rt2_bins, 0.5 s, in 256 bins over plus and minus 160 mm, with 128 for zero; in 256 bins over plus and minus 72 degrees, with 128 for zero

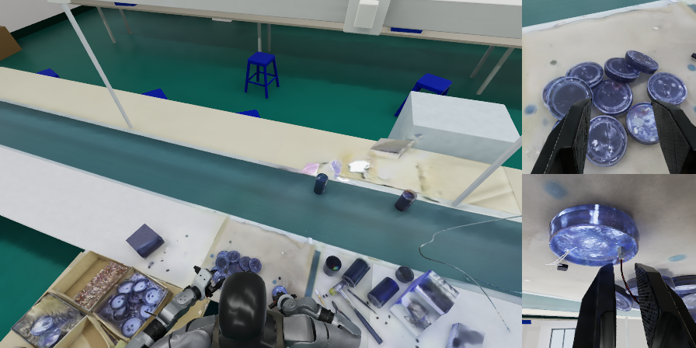R 157 -87 33, 47 34 -81, -58 81 0, 14. L 204 134 135, 67 -57 -48, -65 -76 1, 43. Camera -103 -54 1101, 65 2 -76, 1 -100 -3

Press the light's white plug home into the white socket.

0 128 129 127 128 128 128 223 128 128 128 128 128 128 121
